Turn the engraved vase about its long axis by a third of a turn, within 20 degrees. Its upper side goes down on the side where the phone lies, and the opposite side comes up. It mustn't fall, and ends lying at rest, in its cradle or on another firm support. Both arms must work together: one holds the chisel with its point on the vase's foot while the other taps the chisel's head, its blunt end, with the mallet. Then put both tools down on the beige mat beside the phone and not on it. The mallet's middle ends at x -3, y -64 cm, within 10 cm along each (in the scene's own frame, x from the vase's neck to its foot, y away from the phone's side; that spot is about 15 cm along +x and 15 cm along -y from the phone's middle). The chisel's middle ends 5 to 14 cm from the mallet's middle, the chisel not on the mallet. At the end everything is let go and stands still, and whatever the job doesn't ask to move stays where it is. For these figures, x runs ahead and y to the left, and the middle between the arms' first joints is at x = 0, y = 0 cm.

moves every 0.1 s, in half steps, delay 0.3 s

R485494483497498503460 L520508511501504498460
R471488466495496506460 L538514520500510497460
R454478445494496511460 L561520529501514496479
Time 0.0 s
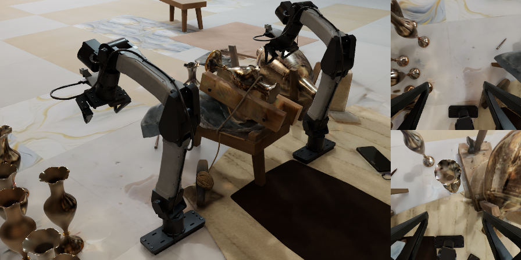C528 R580636656470589534576501565099 L427636526470589534575500566099

R450468434493498512477 L571518529503516497500
R452462428493500515487 L577518526504514498500
R456460427493502515500 L575520522504514498500
R459462426492502514500 L573524518504512498500
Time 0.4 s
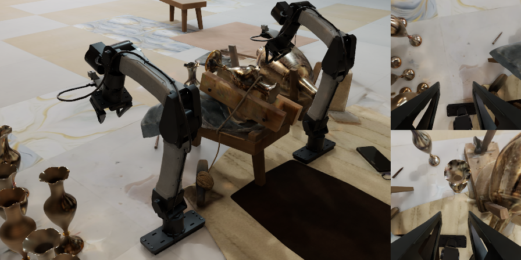C528 R572635650466589530572505569038 L436640530477591535581497559059

R459464426490502512500 L572526516504512498500
R460466429489504514500 L571528511504512498500
R460470432488504511500 L571528508505512497500
R457472435488504511500 L569530504504512495500
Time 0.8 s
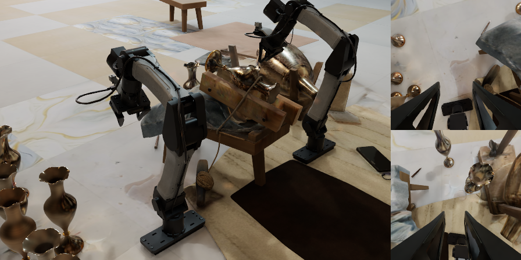C528 R563629638457587525568512573037 L450646534484592537587495549059

R455472438487504510500 L568532501503512497500
R452474441487506510500 L567536497503514497500
R451472443490506510500 L566538491503514497500
R454470442491506511500 L564540487503512497500
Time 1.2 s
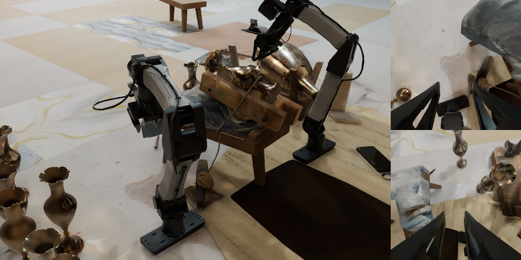C528 R555624626450585519563520575037 L464652534492592538592493538059

R455466444491506511500 L562542486503514497500
R457462445492506514500 L559544484503512497500
R457462445492506514500 L555546480503512497500
R461462443490504515500 L552548477503512497500
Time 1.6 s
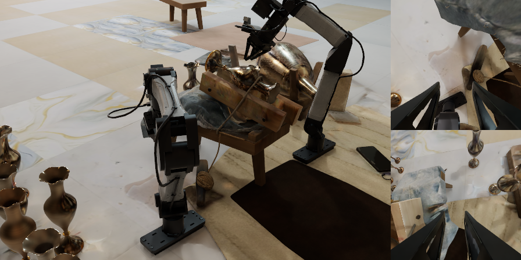C528 R546620615445583513559528575037 L476660531499593537596491526059

R462462442490504515500 L550550476501514498500
R465464438490504515500 L546552475501514498500
R466464434490504515500 L544554474501514498500
R470468432490504515500 L540558473501512498500
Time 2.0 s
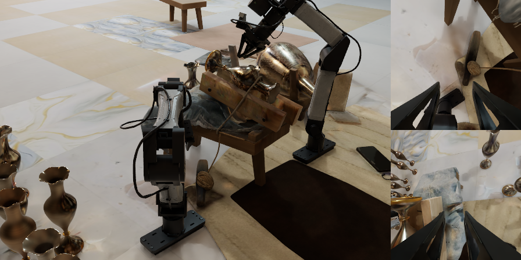C528 R539614604439579507555536576037 L486669526505594535598489514059

R473472432487504516500 L537558473503512497500
R481478457490508512500 L521538486
R479480462492508514500 L516532490504502498500
R478480464493508512500 L515530494504504498500
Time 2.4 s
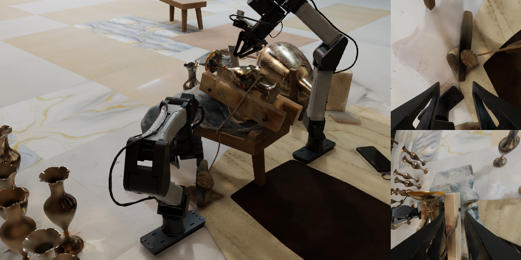C528 R535610590434575500549543576037 L494680519511594532599488502059

R477482461493504512500 L516536490503506500500
R474488466494506511500 L512532492503504500500
R473490476497506510500 L510524498
R474492482498506509500 L507520501506500499500
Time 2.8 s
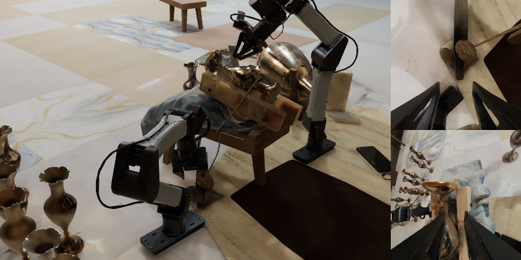C528 R533609583432573497548548574037 L497687516513595530599488497059

R474496484499506507500 L506516502
R478498490501506506500 L503510503
R478498490501506506500 L502510504506498499500
R478498492501506506500 L501512506
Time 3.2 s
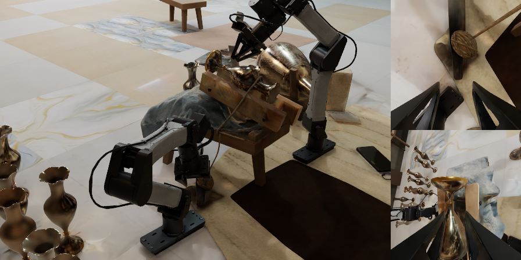C528 R531608579430572495547550573037 L499691514514595529599487494059

R476500491501504506500 L501514506503500500500
R476502491 L501512506
R479502494 L501506506
R483502496 L502504504
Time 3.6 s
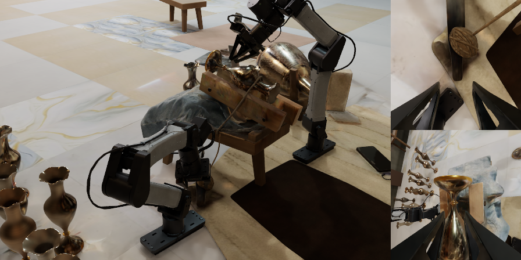C528 R530609577430571495547551572037 L499693514514594530599487493059

R486500499 L502500504
R487500500
R487500500
R487500500
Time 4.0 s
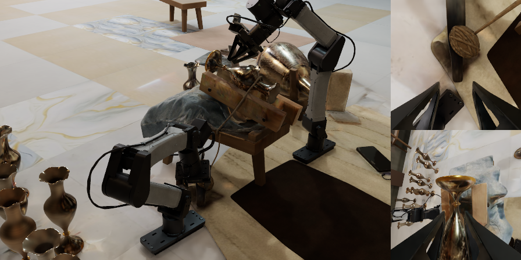C528 R529609576429570495546552572037 L500694515515594530599487493059

R490500500
R494500501
hold
hold
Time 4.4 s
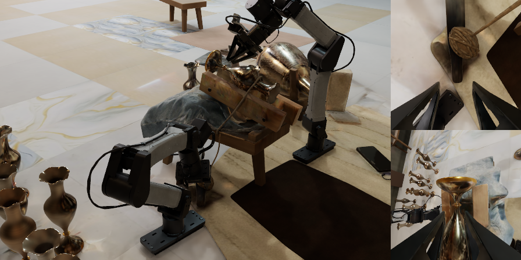C528 R527609576429570496547551572037 L500694515515594531599486493059

hold
hold
hold
hold
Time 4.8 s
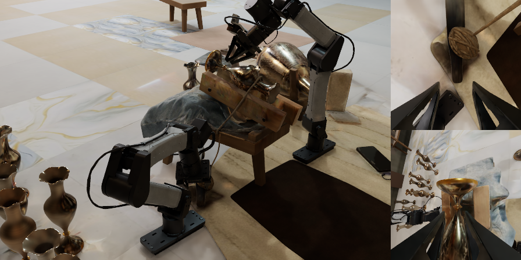C528 R527609576428570497547551572037 L500694515515594531599487493059

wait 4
R498506499504502495500 L503514503502498501500
R494516498509502492500 L506528505
R488524498512504489500 L510544510503496503500
R483532502513504487500 L510548516504492501500
R488526506509504489500 L511534519504494501500
R492522507508504491500 L510526523506492499500
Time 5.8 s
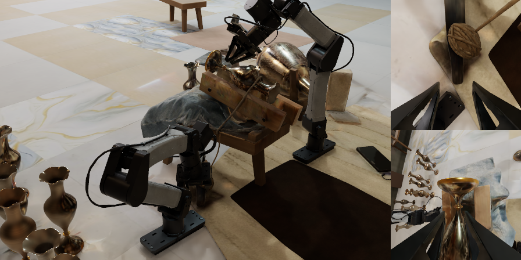C528 R526610575429571499548549573037 L500698515514594531599488492059

R493518505506504492500 L511520524507494498500
R492520504506502492500 L509524520504496498500
R492520504505502494500 L506520515
R492520504505502494500 L506514515
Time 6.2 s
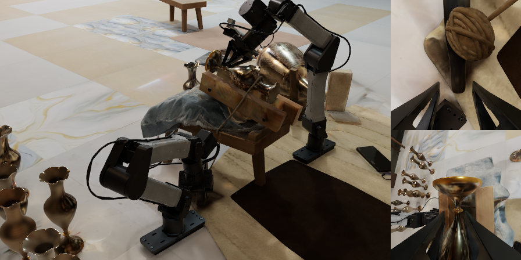C528 R524613576431573502550545574037 L501704516512594531599490495059

R492520504505502494500 L506512515
R490516502 L506514512
R488516503 L504516511
R486518502 L504516511
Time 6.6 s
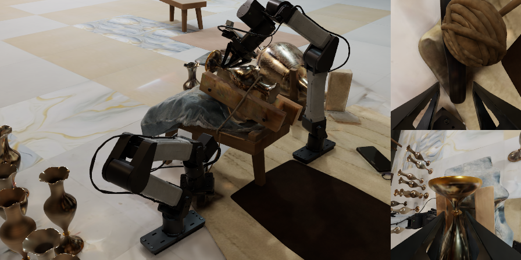C528 R524615576433574503551544574037 L502708518512594532599489495059

R488514503 L502512510
R488512503 L501506508
R489508504 L500506503
R492508504503500497464 L498506499500498500460
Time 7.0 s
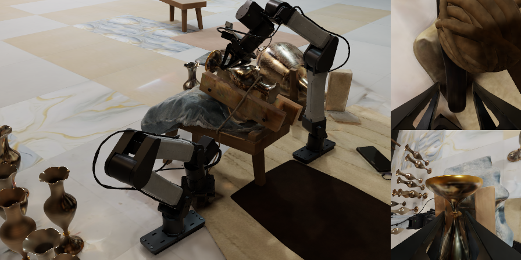C528 R523616576433575504552543574037 L503710519512594533599489495059

R492510504503500497464 L497506497499498502460
R492510504503500497485 L497504497499498502461
R492508501501500498484 L496504499497498500467
R493508499501500498484 L497504497497498500467
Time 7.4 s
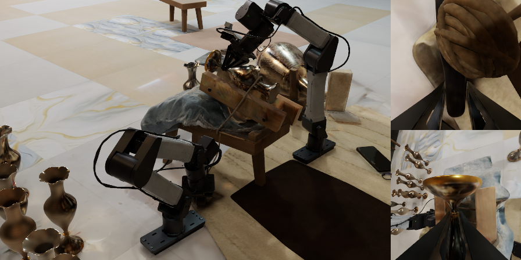C528 R523616576433574504552543574017 L503710520512593534599489495035

R493508499 L497504497499500502467
R493508499 L498504496
R493508499 L498504496
R493508499 L498504496
R493508499 L497504497
R493508499 L497504497
R494508498 L497504497
R496506499 L498504496
R496504499 L498502496
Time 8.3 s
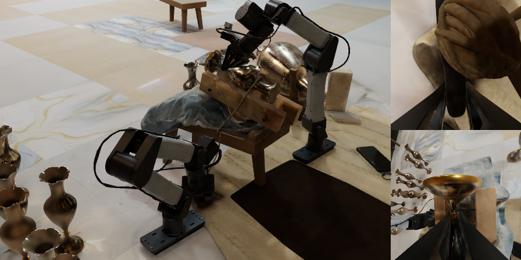C528 R522616576433574504552542574017 L503710520512593534599489495035

R497504497 L498502496
R497504497 L497502497
R498504499 L497502497
R498504499 L497502497
R497504497 L497502497
R497504497 L497502497
R498504499 L497502497
R498504499 L498502496
R498504499 L498502496
R497502497487496510490 L487502497
R495502496475492521490 L476502498
R495498493465490531490 L468500498
R498492490461486533490 L463502496
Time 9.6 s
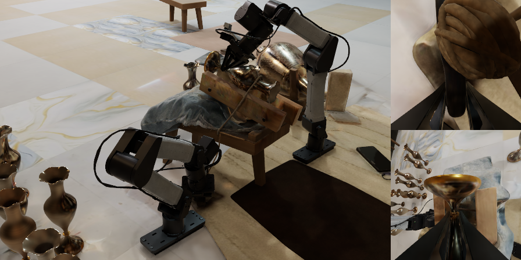C528 R522617576433574504552543574017 L503710520512593534599489495035

R500486487460484534490 L461500492497508503490
R501482486460482537490 L459498490497512503490
R503480484460480540490 L456496488497516503490
R504480485462480538490 L456494488497520500490
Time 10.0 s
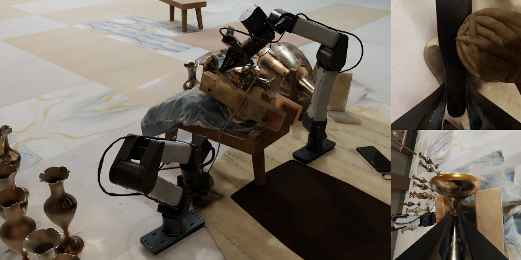C528 R521619577421559487540567562017 L497710521512593536599488499035

R505480484462480538490 L453490485498524499490
R505480484464480538490 L452486487501528498490
R507482485475484528490 L453482485503534500490
R508482486489486517490 L453476488506538499490
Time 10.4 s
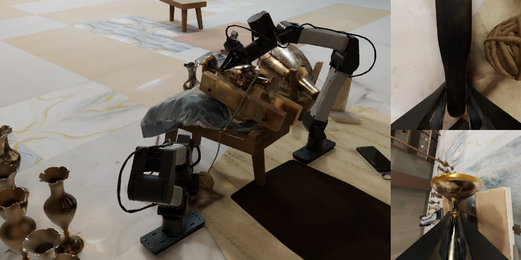C528 R521618577413541473524584548017 L488710521510593535599489500035

R510486485497490507520 L455468492508540499490
R510486488501492506520 L453460504513540500490
R510486488501492506517 L450456508517538501490
R515496494 L445452515519534502490
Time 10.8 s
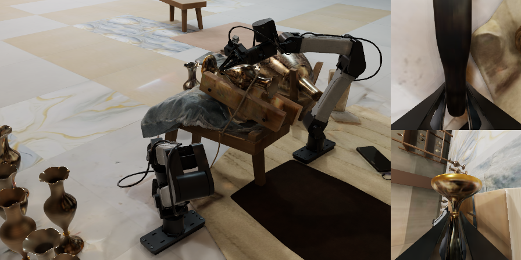C528 R520618577410529467515591540019 L478711516513594530599488497033

R515498494513498487500 L440446521523526503490
R515500497526504477500 L436442528526522506490
R514502501535508466500 L433438536531514507490
R516498505540512466500 L428434542535508508490
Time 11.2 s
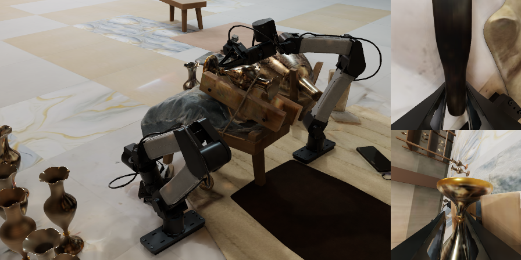C528 R520617576410527465511591541035 L469710511518595525598484491033

R520494511543514465500 L427428549538498507490
R523494513543516465500 L429424553539490508490
R524492514543516465500 L437418560539482508490
R524490514543516465500 L440414565542476508490
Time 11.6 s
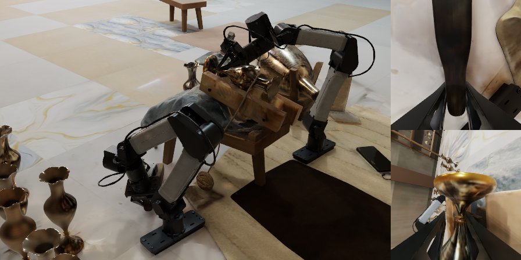C528 R519619574417549474528578556036 L460706511517595528598484493033

R527488514543514465500 L445408569543470507490
R527488514542514467500 L448404571543466507490
R528490513530510478500 L450396575545464511490
R528494513517508488500 L452388579547464512490
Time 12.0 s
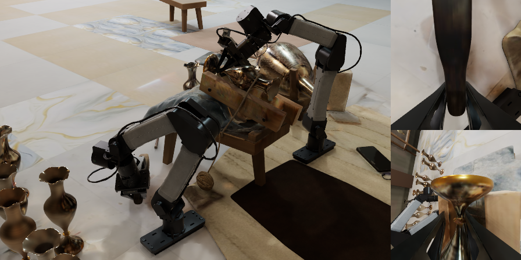C528 R518619575427568493545555570036 L452700514511593536599486504033

R528494513508506493464 L452378585552466516490
R522488510503506500464 L456368590553468517490
R513482500497502503483 L459358593555472521490
R514484496496502502484 L465378579549482519490
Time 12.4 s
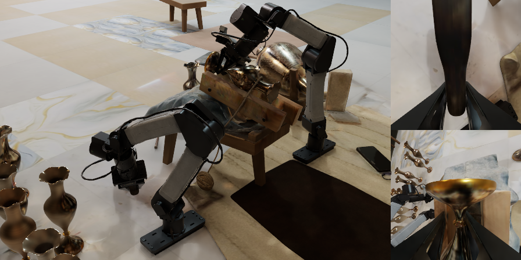C528 R520619577435575506553540575017 L448693518502590544596486523033

R514484496496502502484 L464372576549484522490
R512484497 L467392563543490519490
R511486496482498513490 L468378569545494523490
R510488498472496522490 L466370571547494528490
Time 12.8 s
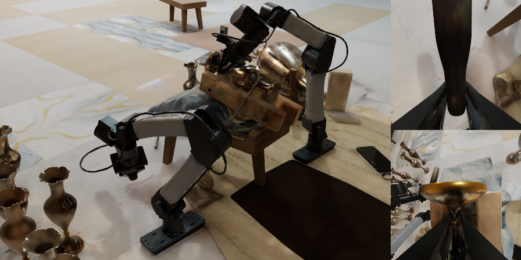C528 R520619577435576506553539576016 L446684524493585552592486536033

R507488498471494523490 L468370569546496529490
R505488494470492522490 L469370565545496531490
R502494494472492519490 L466376558542498531490
R502496494472492519490 L468380556539498531490
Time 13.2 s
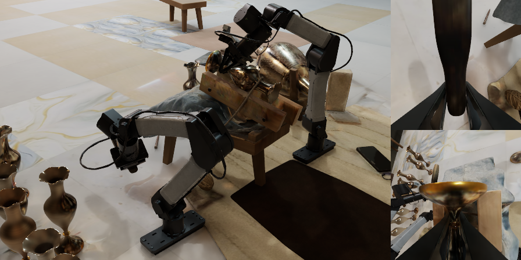C528 R521618576428570500548548573016 L446679529489581558590484540033

R504496495475492516490 L469382552539500531490
R504498495480494509490 L470388547536502532490
R503498497480494509490 L469388545536502532490
R504498498478494511490 L471388546536504532490
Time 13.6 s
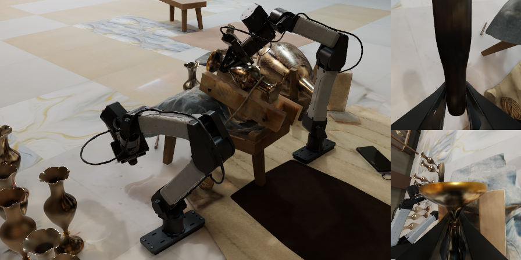C528 R521617576422562491540560569016 L445675532485578561589483543033

R506496499477494515490 L472384547536504532490
R506494499476496517490 L474380548538506533490
R506496499477496515490 L475380547536506534490
R504496501471494520490 L475386544535506533490
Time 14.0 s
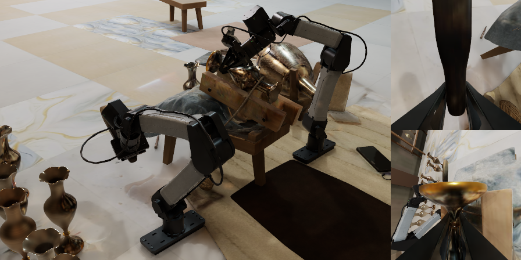C528 R521617575420557484535568565016 L445673533483577562588483544033

R504496501463490527490 L476392540533506532490
R504496498458488530490 L474396538533506529490
R504496498457486532490 L476396537533506529490
R504500495468488521490 L476396537532506531490
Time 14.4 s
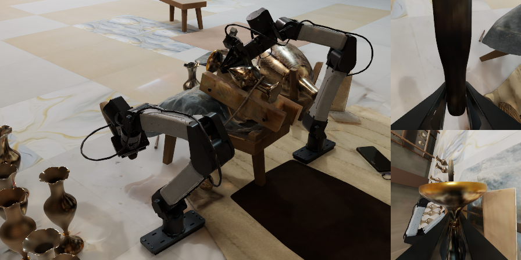C528 R521617575414545476525579556016 L445671534482575563588484544033

R504504495480492509490 L477404535532506528490
R504506495490494502521 L483428530525506523490
R504508498492496501521 L490460522516506513490
R503506500494496501517 L494484513508504506490
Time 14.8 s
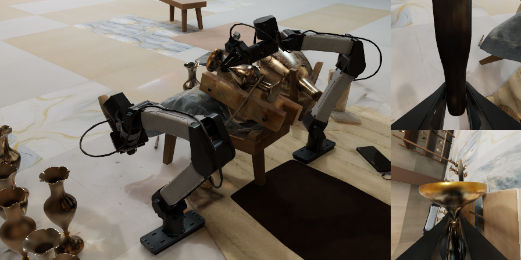C528 R521616576410528466512589543018 L442662537476567570590488543033

R499504504 L497494507
R497500507 L496498505
R495498506
R495492506502502507500
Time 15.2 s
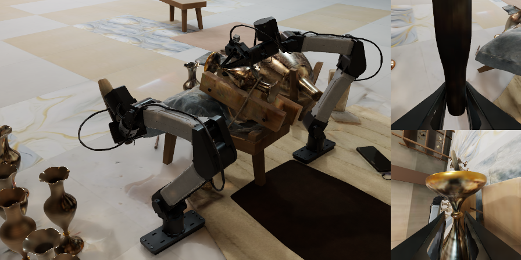C528 R522617574412529463513591540036 L442659539475563574591489541033

R496492505502502507500
R496492505
R497494503
R499496502
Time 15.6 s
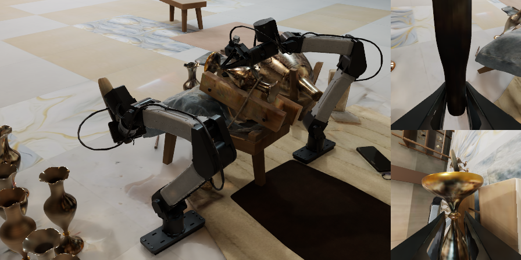C528 R521617575411528463512591540036 L441659539475563574591489540033

hold
hold
hold
hold
